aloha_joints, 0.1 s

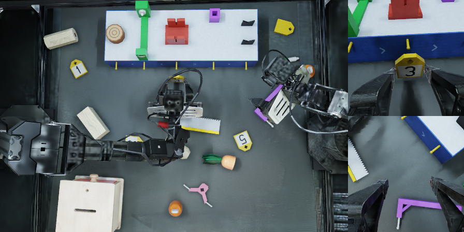R joints -26 -32 62 -4 21 18, 126 -217 106, 29 54 -79, 79 -60 -12, 61. L joints -4 40 1 70 76 -131, 163 4 46, 92 -3 -39, -2 -100 1, 41. Camera -5 -37 868, 8 6 -99, 0 -100 -6
[-0.074, 0.690, 0.012, 1.225, 1.332, -2.285, 0.67, -0.448, -0.554, 1.082, -0.076, 0.367, 0.314, 1.00]

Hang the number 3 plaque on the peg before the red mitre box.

[-0.052, 0.721, -0.004, 1.263, 1.342, -2.300, 0.49, -0.448, -0.554, 1.082, -0.076, 0.367, 0.314, 1.00]
